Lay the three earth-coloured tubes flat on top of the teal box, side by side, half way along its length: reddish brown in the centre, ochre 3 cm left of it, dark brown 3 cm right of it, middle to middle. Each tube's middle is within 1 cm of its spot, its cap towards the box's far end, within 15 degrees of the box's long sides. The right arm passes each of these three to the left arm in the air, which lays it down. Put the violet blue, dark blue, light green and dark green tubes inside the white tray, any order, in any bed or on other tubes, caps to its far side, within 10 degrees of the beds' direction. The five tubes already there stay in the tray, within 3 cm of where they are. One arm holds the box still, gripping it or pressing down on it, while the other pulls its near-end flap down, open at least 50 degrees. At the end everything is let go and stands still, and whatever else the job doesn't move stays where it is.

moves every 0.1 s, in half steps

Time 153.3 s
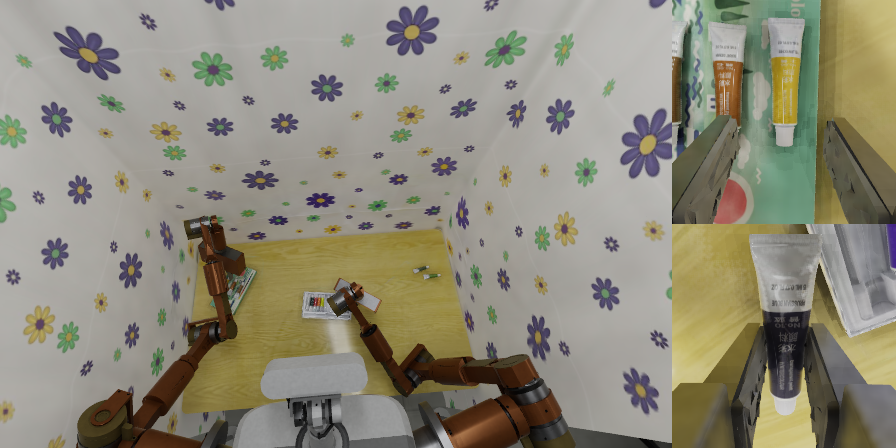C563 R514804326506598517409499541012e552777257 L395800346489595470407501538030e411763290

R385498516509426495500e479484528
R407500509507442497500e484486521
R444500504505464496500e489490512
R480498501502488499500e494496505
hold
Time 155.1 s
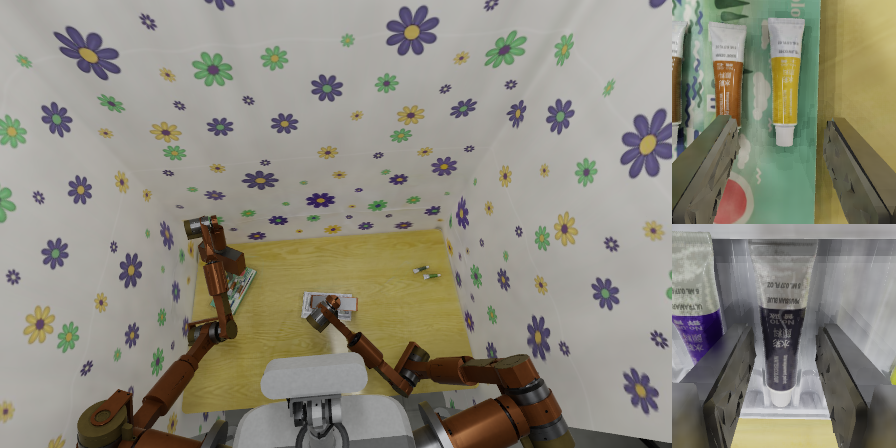C563 R497811323502598521400501506021e550776256 L395800346489595470407501538030e411763290

hold
hold
hold
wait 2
R500488500
R500476500
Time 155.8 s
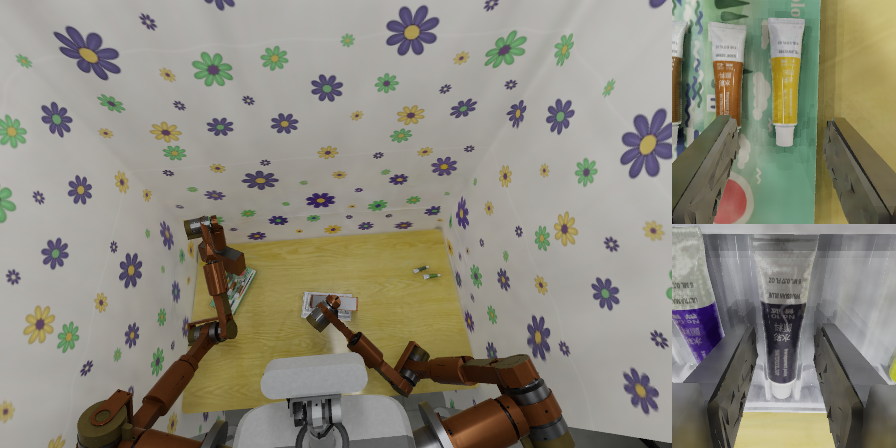C563 R497810323502598522400501506020e550776257 L395800346489595470407501538030e411763290

R500472503
R498476501
R500478500500500500508
R500478500500500500508
R500486500
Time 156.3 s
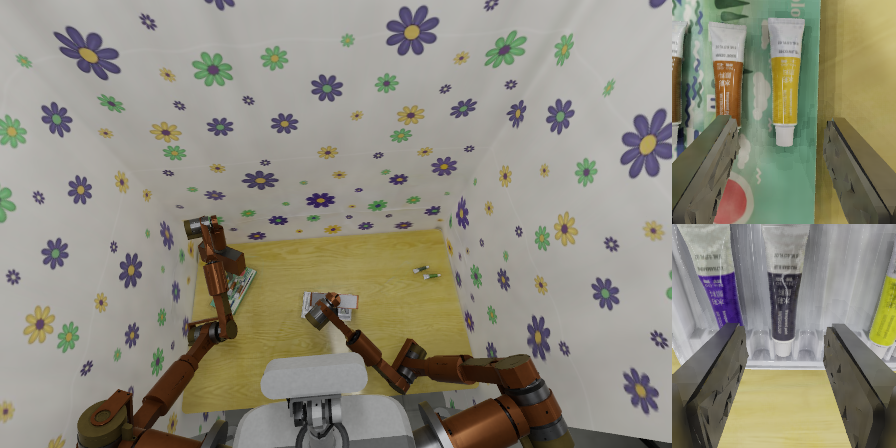C563 R497804323502598522400501506027e548775258 L395800346489595470407501538030e411763290

R500496500
hold
hold
R508500507500502500500e501500502
R527504524498512501500e503502507
R555506546497526500500e505502516
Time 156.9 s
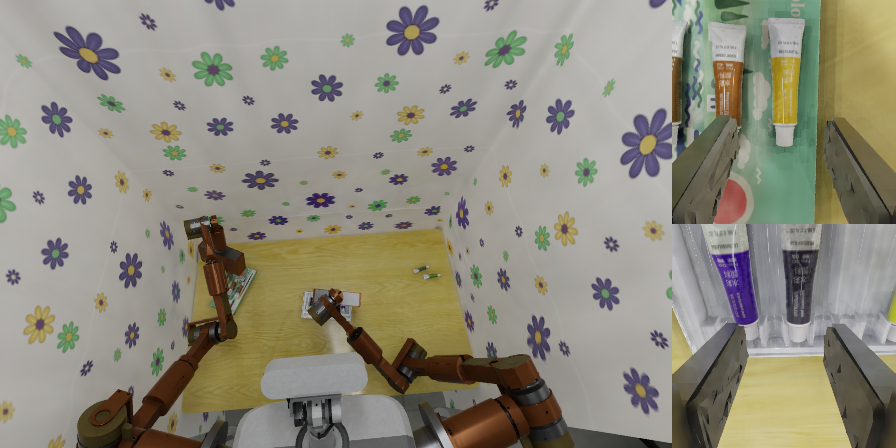C563 R501804327503598521401500513027e548775260 L395800346489595470407501538030e411763290

R583508564497538500500e507500525
R606510577497546500500e511502530
R627508580497552500500e513500536
R641506576497558500500e517500540
R652504567498560501500e517500543
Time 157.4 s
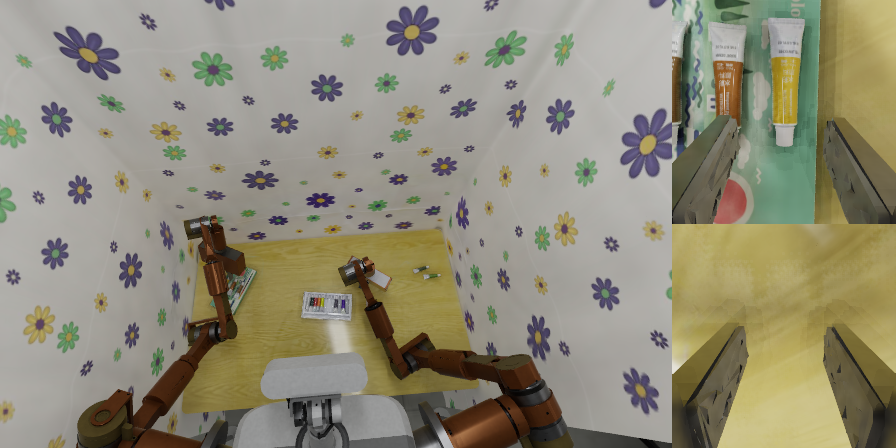C563 R534806347511598514418501558027e551775269 L395800346489595470407501538030e411763290

R657502558498560501500e520498543
R653500546498560501500e519498546
R643496534500556503500e518496542
R627494521500548503500e517496537
R606496510500540500500e517498530
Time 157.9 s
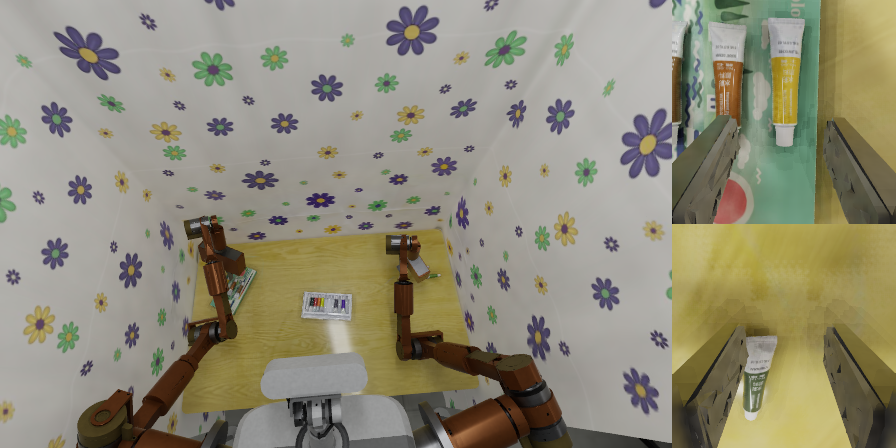C563 R572806356515599506458501591027e556774279 L395800346489595470407501538030e411763290

R576498505500530500500e512498521
R542498502501518502500e508498514
R516498500501506502500e504500505
hold
hold
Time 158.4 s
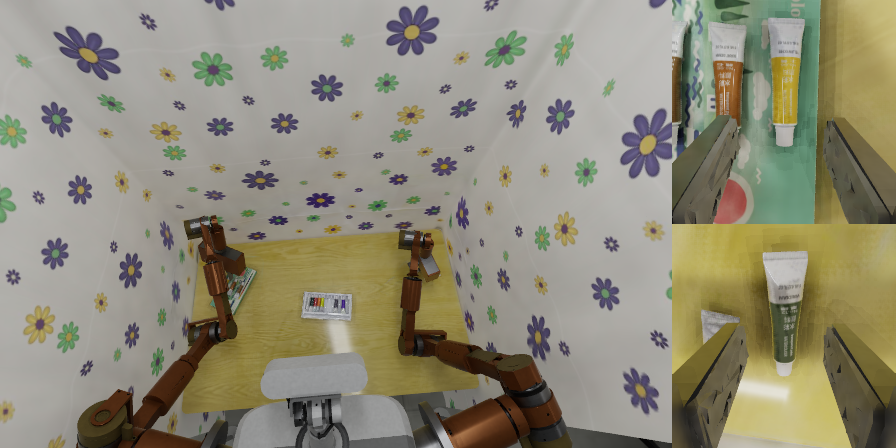C563 R580805357515599505468500595027e558774281 L395800346489595470407501538030e411763290

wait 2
R504516502e505504496
R511548504e511512486
R513552503e512512483
R507526499e507506492
R502506499
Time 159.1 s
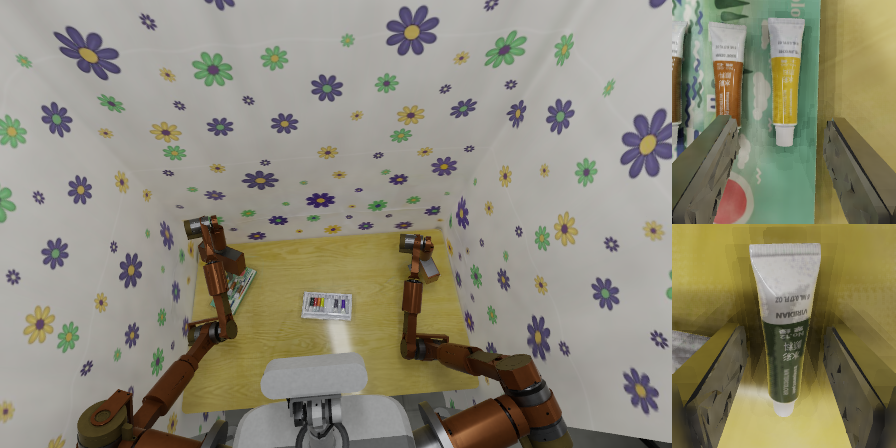C563 R582812357515599505468500595027e559776279 L395800346489595470407501538030e411763290

hold
hold
hold
R500500500500500500481
R500500500500500500481
hold
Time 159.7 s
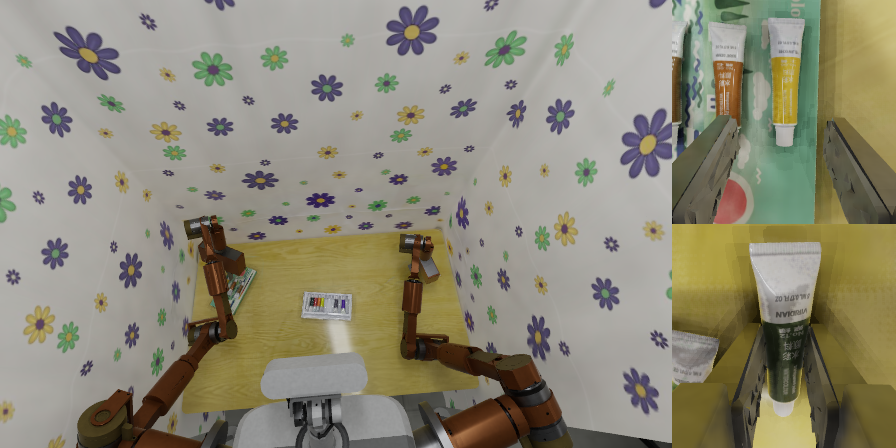C563 R582812358515599505468500595012e559776279 L395800346489595470407501538030e411763290

hold
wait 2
R500488500500500500505
R498476501
R497474500
R497472500e472484510
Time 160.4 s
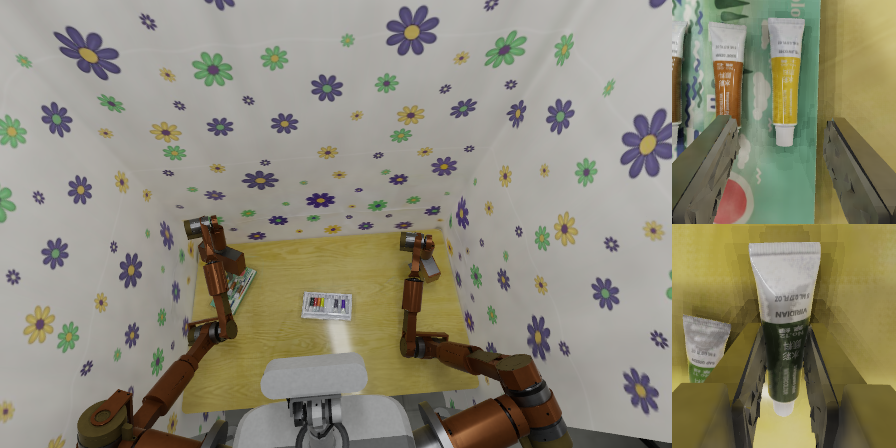C563 R582808357516599505468501595011e558775281 L395800346489595470407501538030e411763290

R497472500e470482511
R494472499
R497476500
R500488500
hold
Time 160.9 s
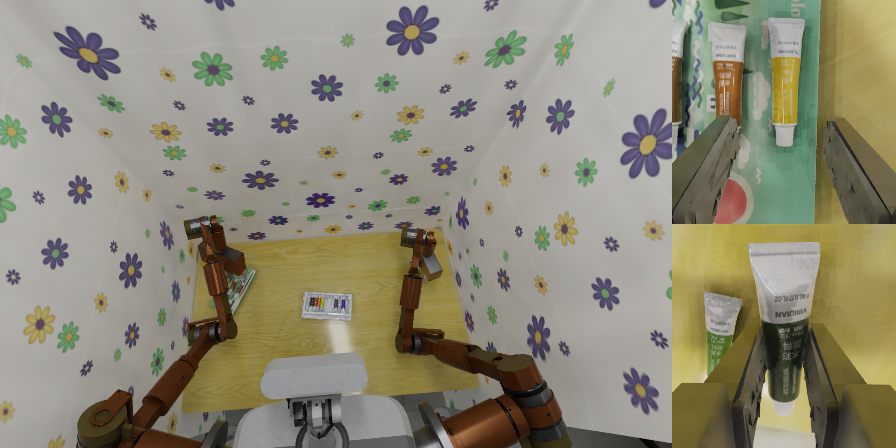C563 R582803357516599505468500595011e555773283 L395800346489595470407501538030e411763290

hold
hold
R490500500499496498500e499500498
R463500505500486500500e495500494
R428502507502474499500e490500485
R396504505502462499500e486502476
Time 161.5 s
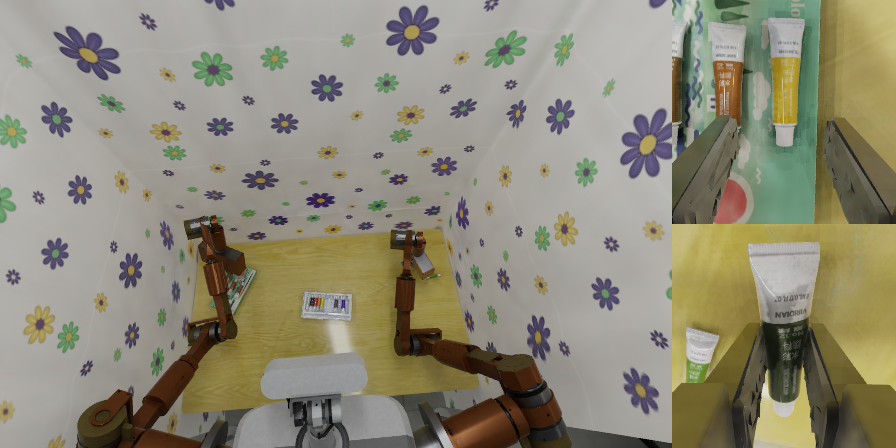C563 R570802359516598508455500589011e553772281 L395800346489595470407501538030e411763290

R369504497502454499500e483500473
R349502485502448499500e482502468
R334502469502440499500e482502465
R329502453503438497500e483502463
R332502438504440499500e484502461
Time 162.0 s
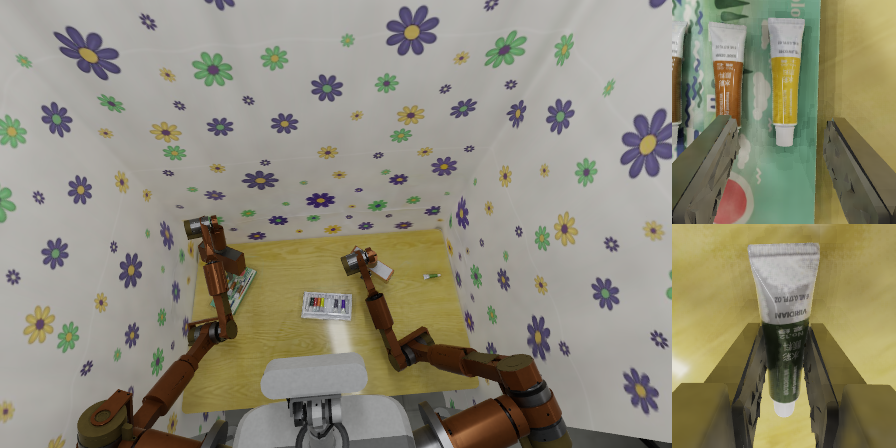C563 R527803351510598518415499553011e549773272 L395800346489595470407501538030e411763290

R343500426504442499500e487500464
R358500419503446497500e488500469
R379500420503452497500e490500475
R404500429504460499500e494500477
R432500444504472499500e496500483
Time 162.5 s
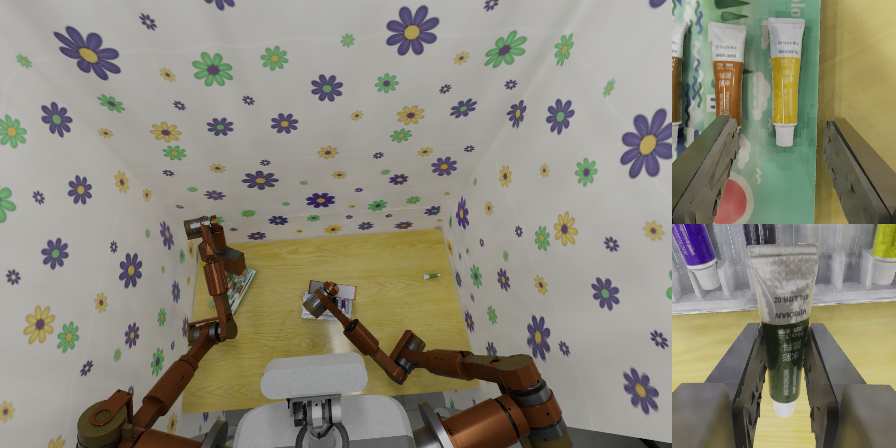C563 R494803331502597524401500511011e547773265 L395800346489595470407501538030e411763290

R461500465502484499500e498500491
R487500487500494500500e499500498
hold
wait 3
R498516488e505504491
R496544470e515514470
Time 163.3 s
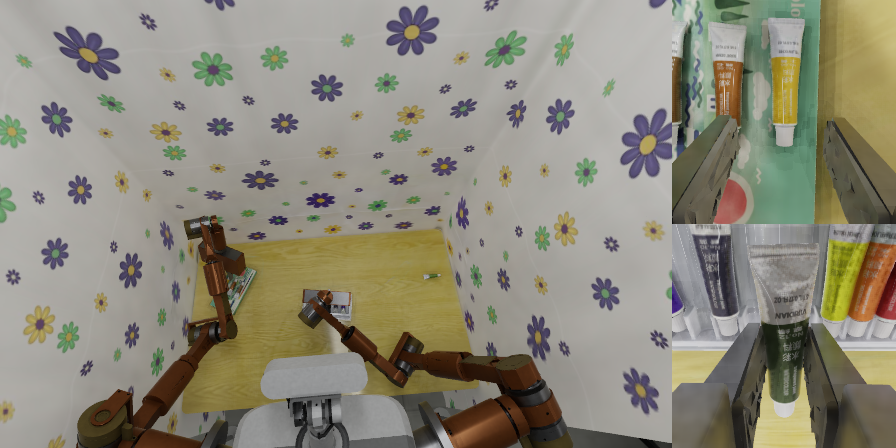C563 R490806326501597525400499506011e547773262 L395800346489595470407501538030e411763290

R495550465e515514467
R499526480e506506485
R501506494
R500500500
hold
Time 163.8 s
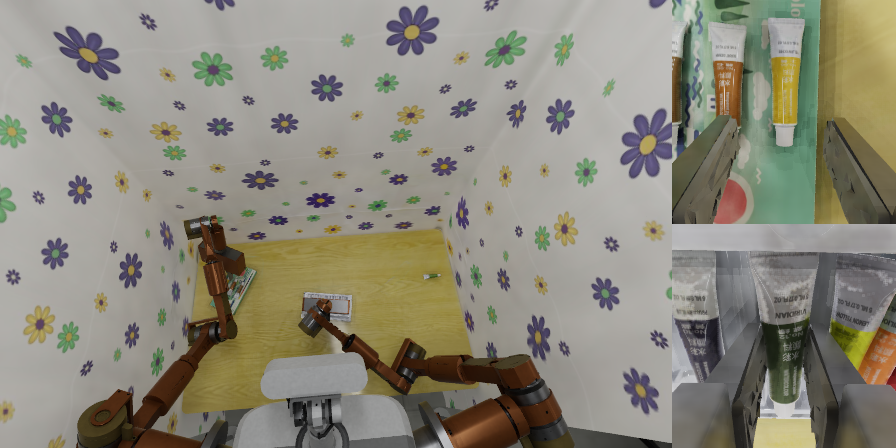C563 R490811322501597524400500506011e549775258 L395800346489595470407501538030e411763290

hold
R500500500499500498514
R500500500499502498507
hold
hold
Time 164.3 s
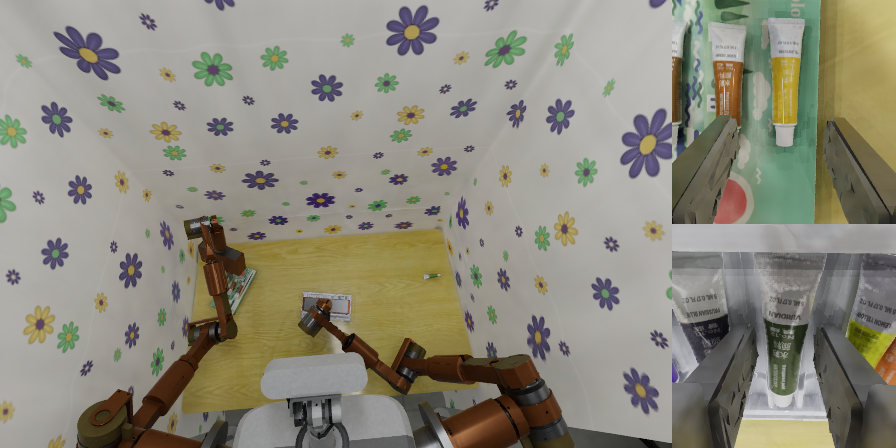C563 R490811322502597524400500507019e549775258 L395800346489595470407501538030e411763290

hold
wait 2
R500488500
R500476500
R500472500
R500476500
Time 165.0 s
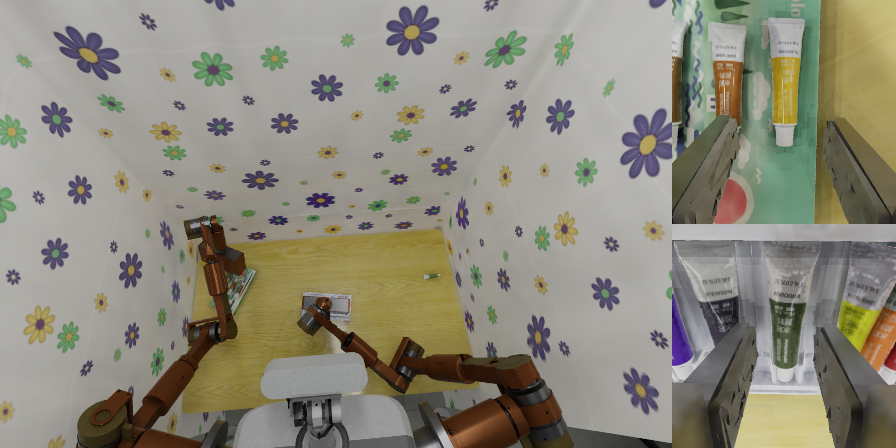C563 R490807322502597524400501507019e547774259 L395800346489595470407501538030e411763290

R500478500501500502508
R498476501500500500508e486494496
R498486501e488494494
hold
hold
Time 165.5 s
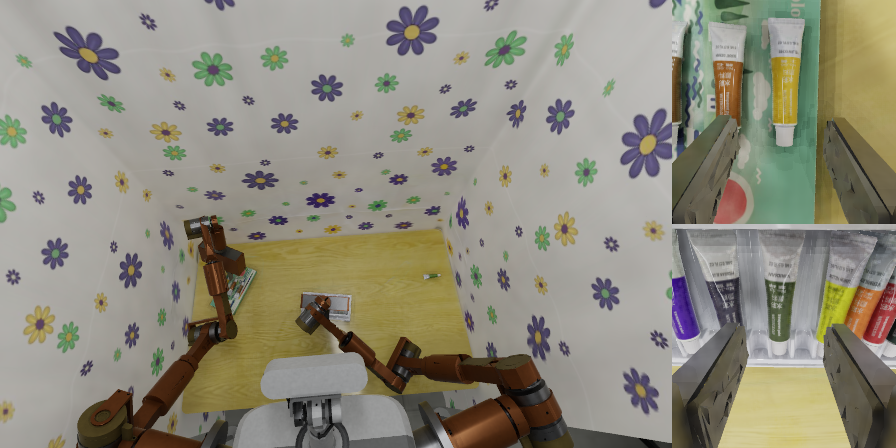C563 R490803322502597524400500507026e545773259 L395800346489595470407501538030e411763290

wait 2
R508500507500502500500e503502500
R529502523498512501500e505502506
R558506546497526503500e507504512
R587508563496538501500e509504518
R613508573496550501500e510502525
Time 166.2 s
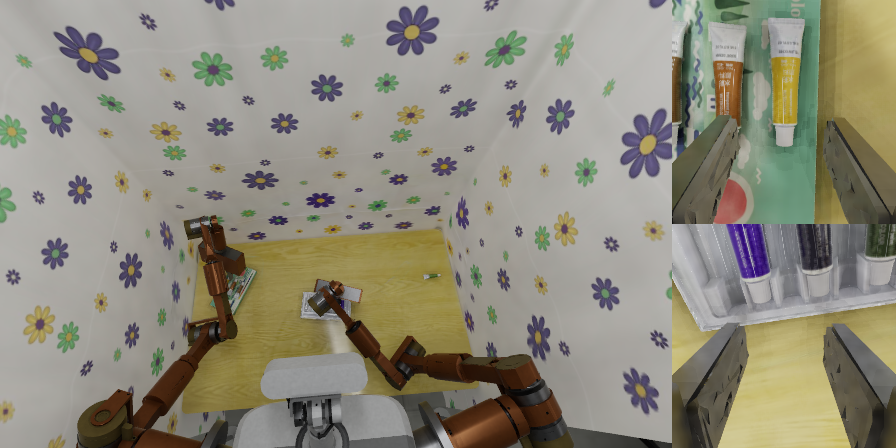C563 R505804333506598520404500530026e546773262 L395800346489595470407501538030e411763290

R635508578494558502500e513504528
R654508573494562502500e515504534
R668506565497566503500e519504536
R678504552497566503500e522504536
R678500536498566501500e521502539
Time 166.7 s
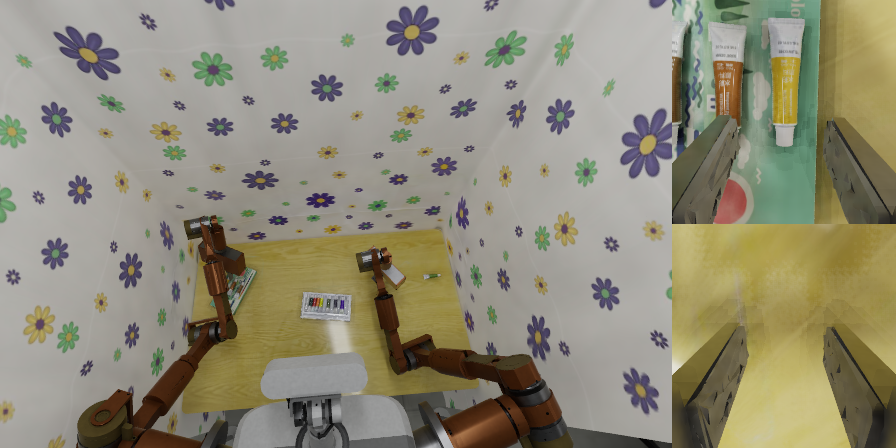C563 R549806350513599510439500579026e551774271 L395800346489595470407501538030e411763290

R671498521498566501500e523502538
R656498505498560501500e522500536
R636496496500552500500e521502529
R611496490500544500500e517500525
R581496489500532500500e515500519
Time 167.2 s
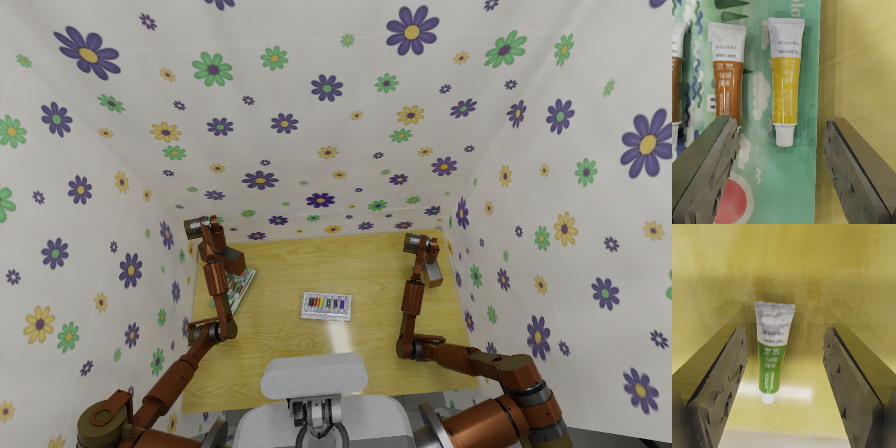C563 R586805351516599502484501599026e556775279 L395800346489595470407501538030e411763290

R545496492500518500500e509500511
R516498497500506500500e503500503
hold
hold
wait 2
R504516502e502504493
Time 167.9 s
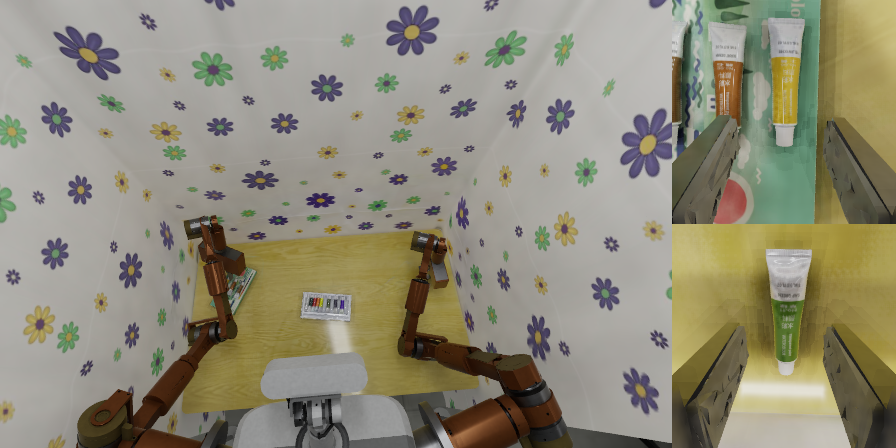C563 R590805350516599501490500599026e557775280 L395800346489595470407501538030e411763290

R510548502e508512481
R510554502e511514478
R507528499e507508489
R503504500
hold
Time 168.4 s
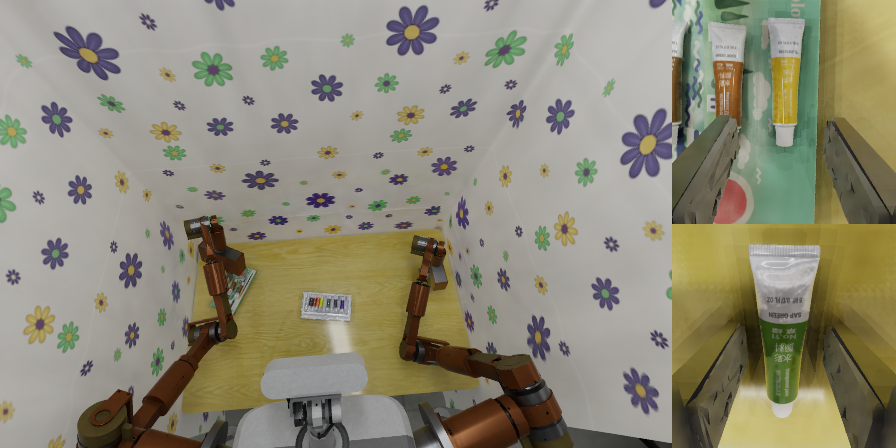C563 R591812350516599501489501599026e558776278 L395800346489595470407501538030e411763290

hold
hold
R500502500500500500481
R500500500500500500481
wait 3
R500500500500500500505
R500488500
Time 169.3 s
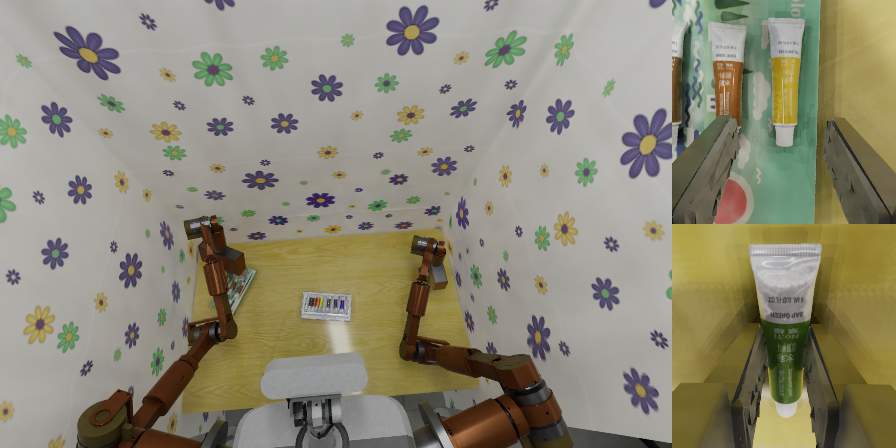C563 R591812351516599501489501599012e558776278 L395800346489595470407501538030e411763290

R497476500
R497472500
R497472500
R498472501e482486512
R498474501e479486512
